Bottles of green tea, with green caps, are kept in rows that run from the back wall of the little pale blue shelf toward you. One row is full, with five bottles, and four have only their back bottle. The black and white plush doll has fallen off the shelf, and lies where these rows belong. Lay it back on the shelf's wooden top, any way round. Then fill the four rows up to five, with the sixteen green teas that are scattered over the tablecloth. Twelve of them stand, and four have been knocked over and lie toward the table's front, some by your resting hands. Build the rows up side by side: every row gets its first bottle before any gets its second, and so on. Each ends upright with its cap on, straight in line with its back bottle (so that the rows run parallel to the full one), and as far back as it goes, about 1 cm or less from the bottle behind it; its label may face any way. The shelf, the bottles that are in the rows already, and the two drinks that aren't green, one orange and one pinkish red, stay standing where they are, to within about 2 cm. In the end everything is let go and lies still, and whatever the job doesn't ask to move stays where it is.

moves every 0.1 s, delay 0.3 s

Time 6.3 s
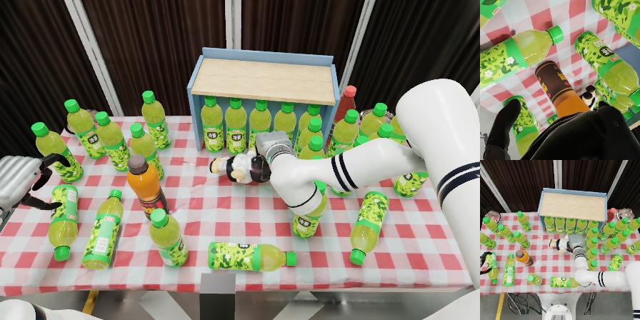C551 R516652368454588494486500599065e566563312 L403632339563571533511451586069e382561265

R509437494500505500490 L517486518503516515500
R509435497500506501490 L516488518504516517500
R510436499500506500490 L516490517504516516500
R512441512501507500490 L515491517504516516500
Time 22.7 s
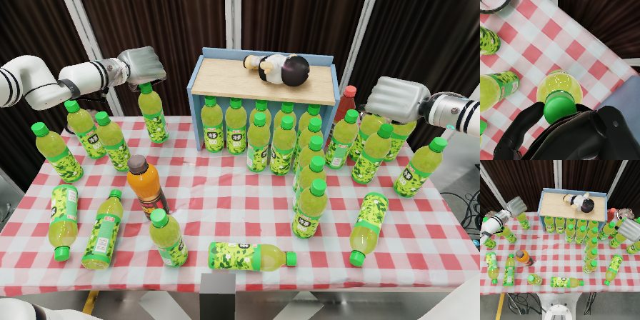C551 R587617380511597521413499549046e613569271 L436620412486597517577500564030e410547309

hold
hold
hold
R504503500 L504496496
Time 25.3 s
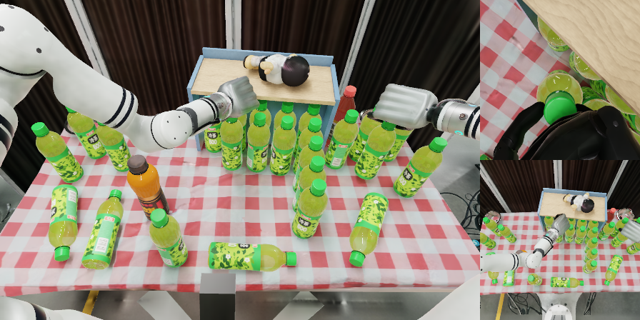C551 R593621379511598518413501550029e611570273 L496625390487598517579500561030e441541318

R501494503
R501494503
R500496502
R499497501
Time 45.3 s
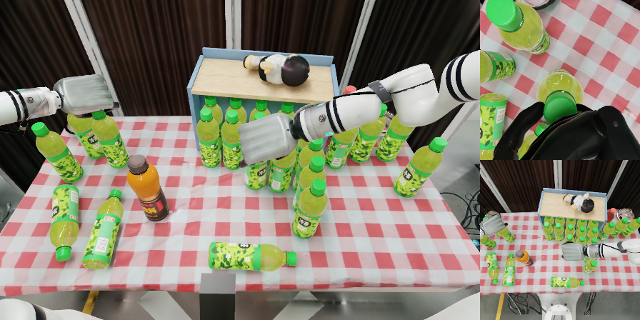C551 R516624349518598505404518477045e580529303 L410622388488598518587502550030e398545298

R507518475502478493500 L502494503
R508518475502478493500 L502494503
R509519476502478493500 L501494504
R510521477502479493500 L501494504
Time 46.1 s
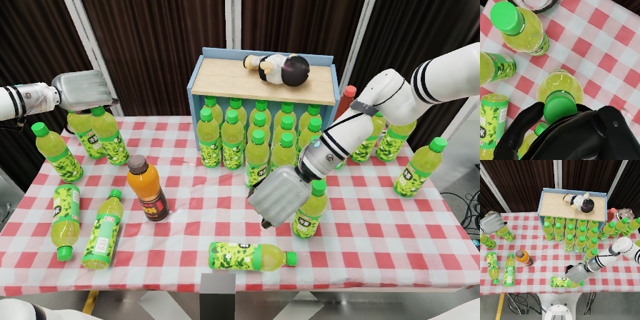C551 R522638329526593528441538429045e571532308 L410620389488597519587501550030e398543298

R514528476502479492500
R514528479502480493500
R513528481502482494500e472511505
R509522487502488496500e473508503
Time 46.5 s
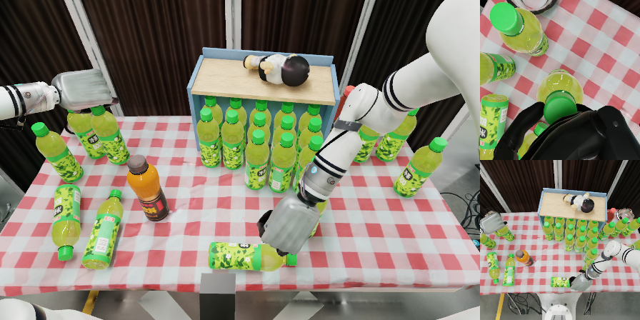C551 R526647320523589540470546416045e562534311 L411620389488597519587501550030e398543298

R508515491501493496500
R505508496500497498500
R503503498
R502501499
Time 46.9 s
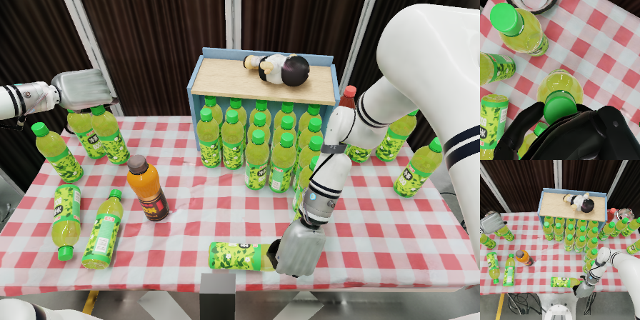C551 R530656314519586547492550413045e553538312 L410620389488597519587501550030e398543298

R502501498
R502501499
R502501499
hold
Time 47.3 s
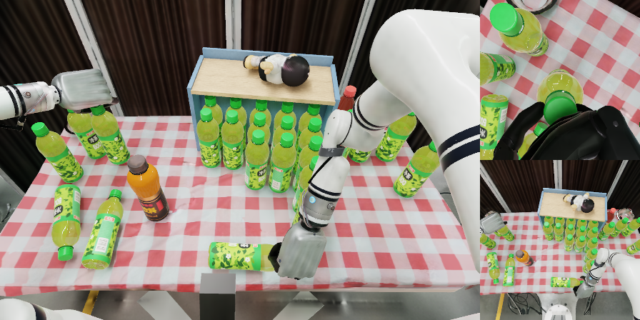C551 R530658314519586548494550413045e552539313 L411620389488597519587501550030e398543298

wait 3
R501505498 L506497498
R503509497500499499500 L512495497500499500490
R503516496 L528493493500497500490
R503522498501498500500e487518503 L540492489501496500490
R502521500e485519502 L551492485500495499490
R502518503 L552493484499494499490
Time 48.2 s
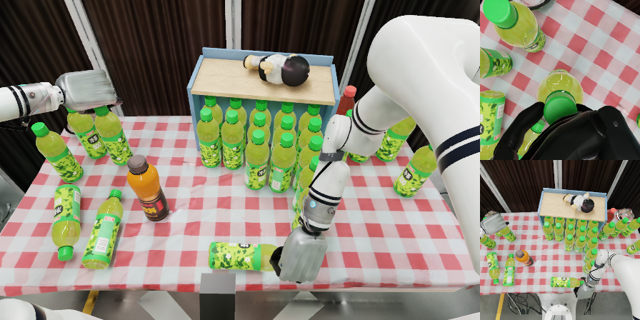C551 R531660312520586547495549413045e552541313 L415619388488597519586501551030e398540297

R499513503 L554496481498493498490
R499509501 L555497480498492497490
R499504501500499500460 L557501479497491496490
R499501501500499500460e493502499 L560502480497492497490
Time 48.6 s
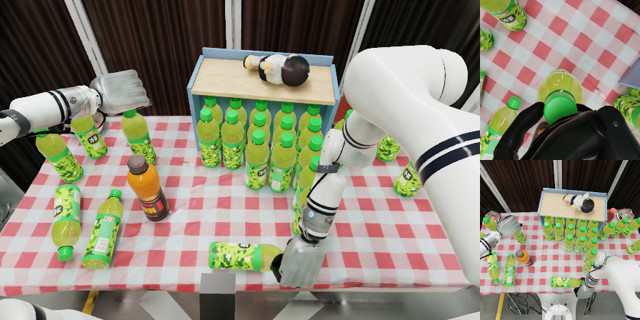C551 R532668313519585549497550414045e548548314 L436616382485597521583501556030e398532295

R499500500500500500476e493501499 L560506485498493498490
R499500500500500500476 L560509490500494499490
R499495499498499500476 L560512494500496499490
R499490498496498501490 L561514497500497499490
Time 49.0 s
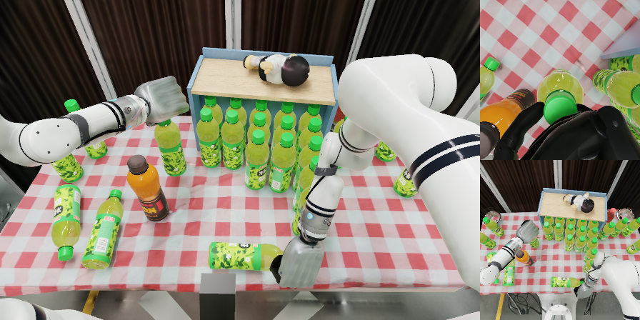C551 R532670313519585549497550414029e547550314 L459616375484597517576501565030e409532303

R495479491492499503490 L553512501501498500490
R492471485490502504490 L546510501501499500490
R485465481488506506490 L531509502
R480462478486510507490 L521506502
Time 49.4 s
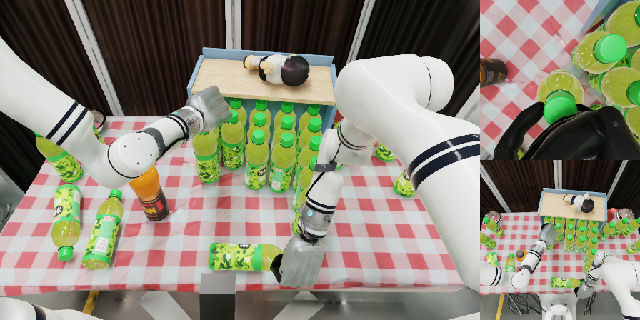C551 R532668312518587545498546411029e547549314 L482621373484598515571500570030e429540316

R475461481486514510490 L510502502
R473461485487516511490 L505499500
R474462492489517512490 L503498500
R474463497490518512490 L503498500
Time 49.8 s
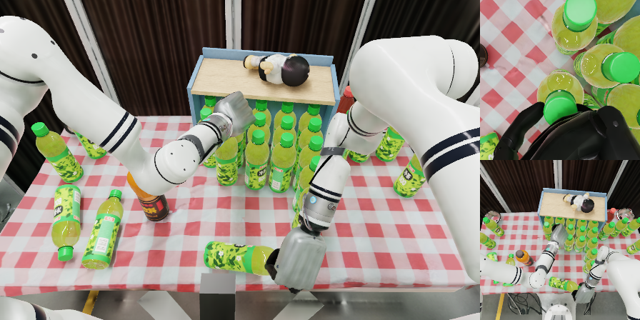C551 R526654304515595527485529406029e550544313 L493625374484598515570500572030e441545318

R478465501492519511490 L503498500
R479465502494520511490 L502498501
R483464504497521510490 L502498501
R485463507500522509490
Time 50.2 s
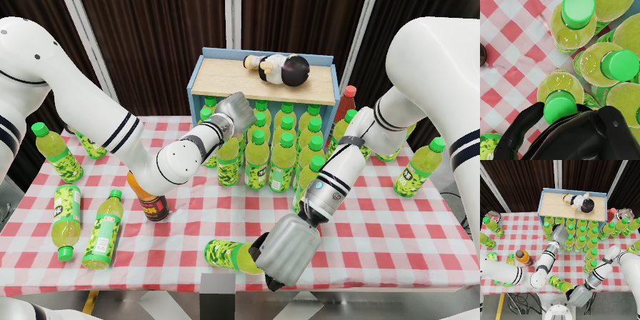C551 R517640300505599509459510410029e559539312 L493625374484598515570501572030e441545318

R488460507501521506490
R491458506501519503490
R494467505501513501490
R497478504501508501490
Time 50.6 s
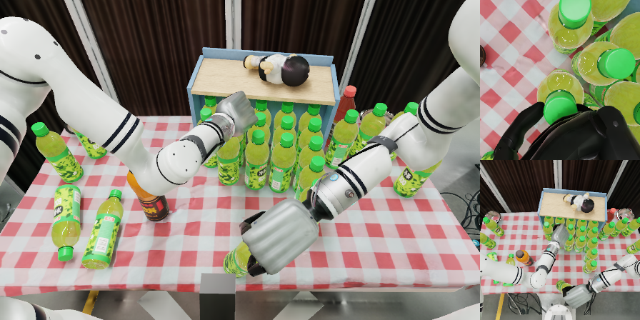C551 R511626301496600505433501426029e568530308 L494625374484597516570500571030e441545318

R498489502500504501490
R498494502
R498497502
R498497502
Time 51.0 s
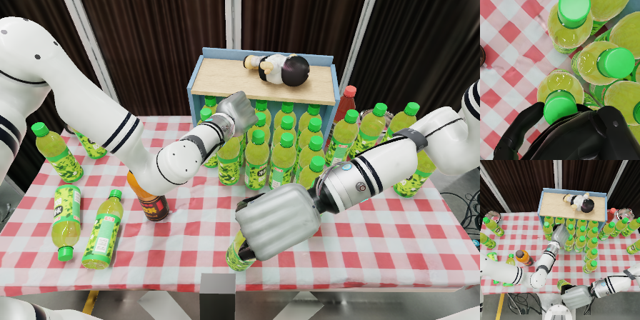C551 R510616302496600506422501437028e572519301 L494625374484597516571500571030e441545318

R497497502
R497497501
R498497501
R499498500
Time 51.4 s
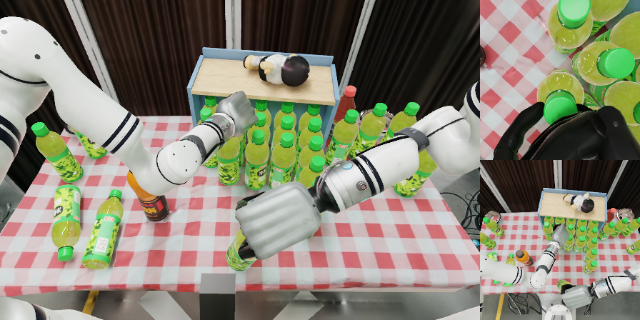C551 R510616302496600506422500438028e573519301 L494625374484597516571500571030e441545318

hold
hold
hold
hold
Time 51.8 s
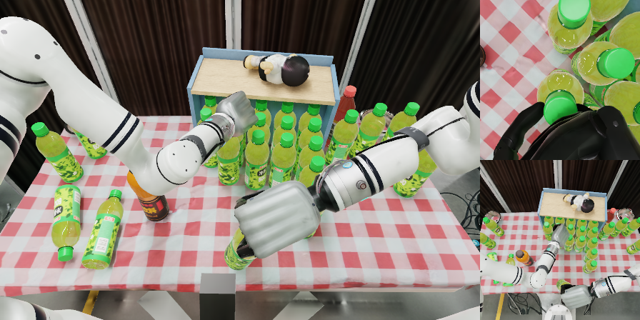C551 R509615303495600506421500438028e572519301 L494625374484597516571500571030e441545318

L501502501
L501504502
L502508503
L503511503499500499490
L502510502
L501508500
L501504500499500500528
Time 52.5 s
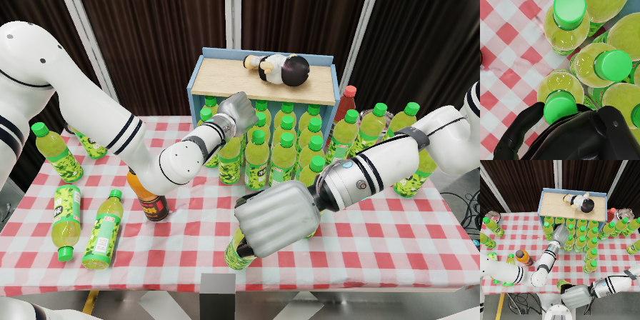C551 R509615303495600506421500438028e572519301 L494626376484597516571500571030e442546318

L500502500499500500528
L500501500500500500518
L500504497499500500506
L500505496
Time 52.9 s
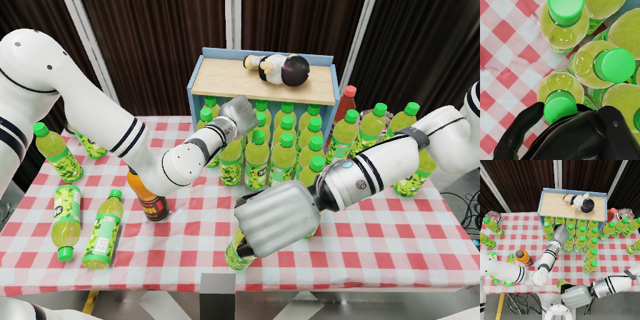C551 R509615303495600506421500438028e572519301 L495628376484597516571500571037e442548319

L499505496
L500504497
L498496498
L495487498
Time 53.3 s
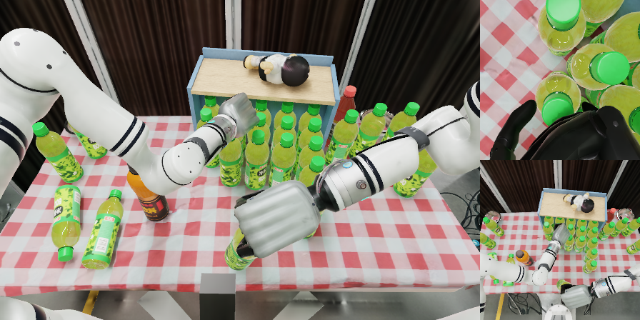C551 R509615303495600506421500438028e572519301 L495628377484597517571499571046e442548319

L479474497500501499500
L466467493499503499500
L449469493499504499540
L442473490499506499540
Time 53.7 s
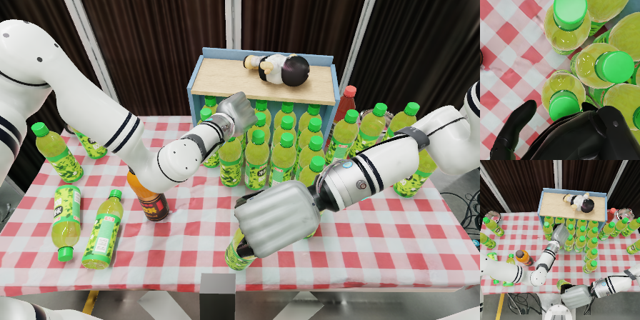C551 R509615303495600506421500438028e572519301 L493625375485598515572500570046e439544317

L435483487498506499532
L435488486499507499518
L435492482499507500509
L435492480498507501500
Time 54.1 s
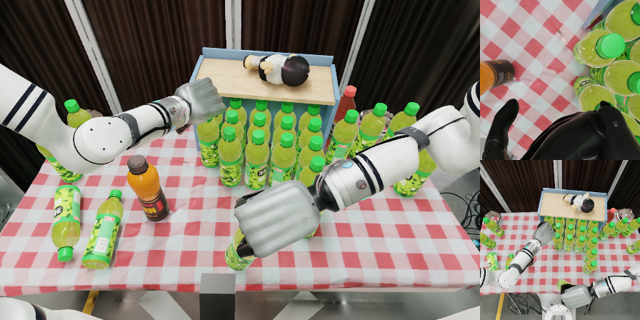C551 R509615303495600506421500438028e572519301 L474614370489598513577500564086e417530308

L435493479498507502500
L432494479500507503500
L429494476500508503500
L425494471499509504500e503478475
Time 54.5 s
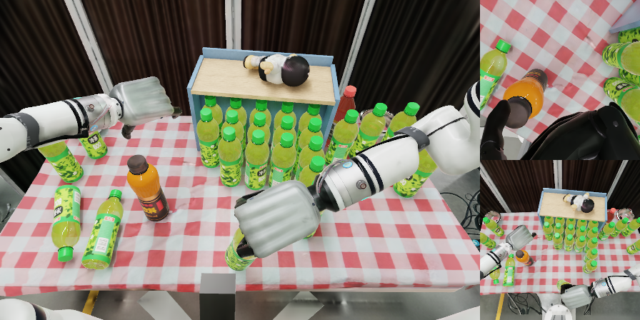C551 R509615303495600506421500438028e572519301 L450610363496599510582498557096e396524286

L432496468498508504500
L445496474499506502500
L466495485500504500500
L478498489
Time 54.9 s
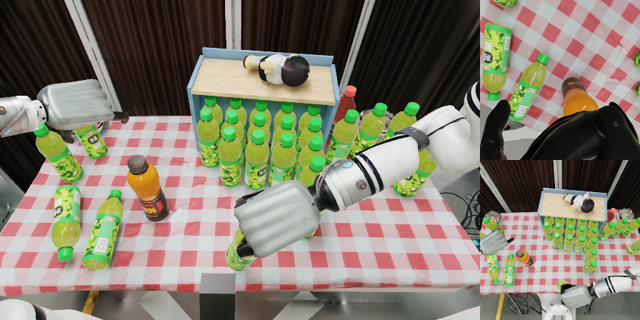C551 R509615303495600506421500438028e572519301 L423607355496600508586499551096e392519273

L492498495
L497500498
hold
hold
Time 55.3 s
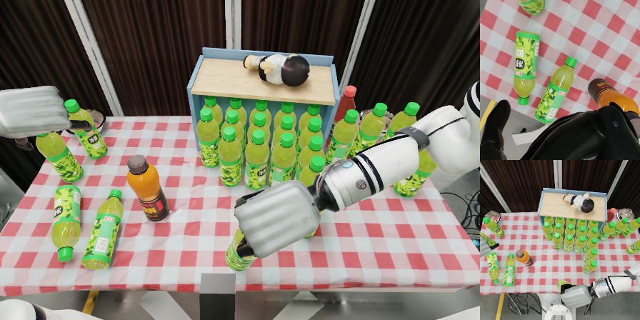C551 R509615303495600506421500438028e572519301 L410605349495600508588500547096e391519270

R496498506500502500490 L495498504500499500460
R492495513499504499490 L489495509500497500460
R482494530498509499490 L475497522502493502478
R474495544498513499490 L464501532503489503500
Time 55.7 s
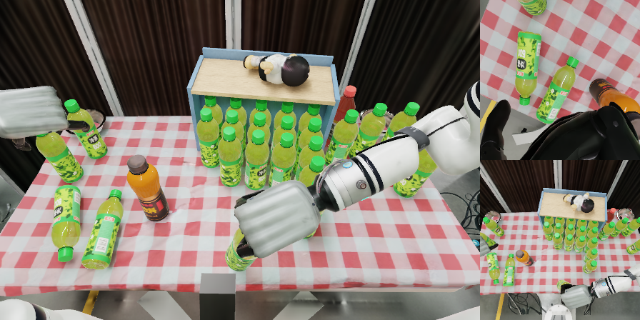C551 R509615303495600506421500439028e572519301 L409605349495600508588500548087e391519270

R468497552497517498490 L458512537504485503500
R466499553496520497490 L458520538505483503500
R465502555496522497490 L461526535505484503500
R465505555495523497490 L466527533504486502500
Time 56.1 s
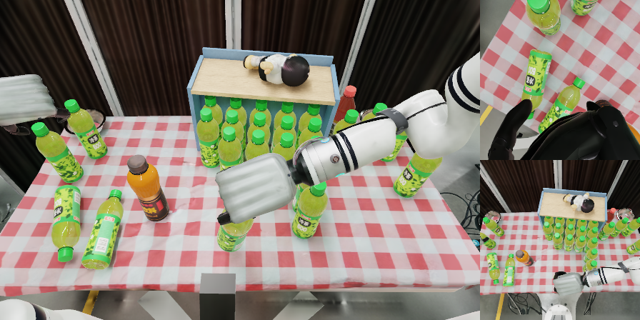C551 R501612316497600502412498452028e567518301 L397605359491599510581501558055e390523272

R467510555495522497490 L478522522502491501500
R469513556495522498490 L489515513502495500500
R474517557495521498490 L496506507
R478519558496519497490 L499501503
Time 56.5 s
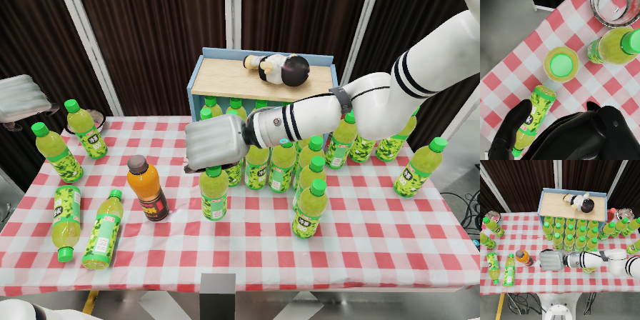C551 R487614339501600494402500483028e557520304 L381615372484598513567501574055e387535277

R484518552498514497490 L500498502
R488516546499509498490 L501499501
R494513533500504499490
R498510524
